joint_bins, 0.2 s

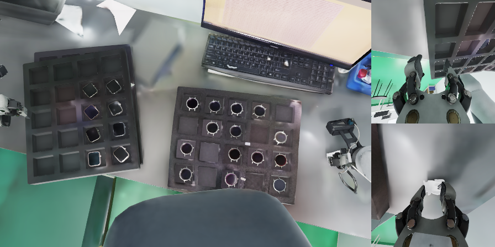R joints -54 5 22 -105 -3 7 39, 280 -480 24, 18 2 -98, 12 -99 0, 38. L joints 17 -38 -23 -48 3 -4 -86, 462 474 122, -6 -16 -99, 9 -98 15, 51. Camera 191 4 994, 24 -2 -97, -7 -100 0

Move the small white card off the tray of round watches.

128 127 128 129 128 127 129 169 128 128 129 128 127 128 128 106
